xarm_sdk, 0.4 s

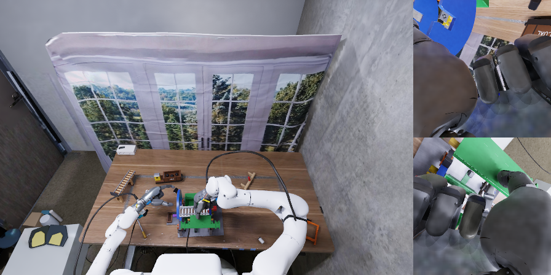R 338 5 266, -64 -1 -77, -77 -2 64, 3, tips -64 -156 220, -64 -164 222, -35 -148 128, -15 -150 123, 1 -156 117. L 505 168 168, 4 -80 -60, 100 5 0, 93, tips -71 117 219, -73 230 218, -27 155 120, -5 155 118, 13 161 109. Camera -129 -55 1312, 70 1 -71, 1 -100 -1
right.set_servo_cartesian([338.1, 5.2, 266.4, 140.3, 0.5, -88.6])
right.set_gripper_position(25)
right.move_thumb(-64.3, -155.8, 220.5)
right.move_index(-63.9, -164.4, 221.8)
right.move_middle(-34.6, -147.6, 128.2)
right.move_ring(-14.8, -149.8, 122.6)
right.move_little(1.1, -155.9, 117.4)
left.set_servo_cartesian([505.5, 168.2, 167.9, 179.7, 53.0, 92.5])
left.set_gripper_position(832)
left.move_thumb(-70.9, 117.4, 219.1)
left.move_index(-73.2, 229.6, 218.0)
left.move_middle(-27.2, 155.1, 119.8)
left.move_ring(-5.1, 154.7, 117.7)
left.move_little(13.2, 160.9, 109.0)

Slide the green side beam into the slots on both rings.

right.set_servo_cartesian([338.3, 35.6, 226.4, 140.3, -0.1, -87.5])
right.set_gripper_position(0)
right.move_thumb(-64.4, -155.6, 220.6)
right.move_index(-63.7, -164.1, 221.7)
right.move_middle(-34.6, -147.7, 128.1)
left.set_servo_cartesian([505.7, 168.5, 168.1, 179.7, 53.0, 92.5])
left.set_gripper_position(849)
left.move_thumb(-70.9, 117.7, 219.2)
left.move_index(-72.9, 229.0, 218.3)
left.move_middle(-27.1, 155.1, 119.9)
left.move_little(13.2, 161.0, 108.8)
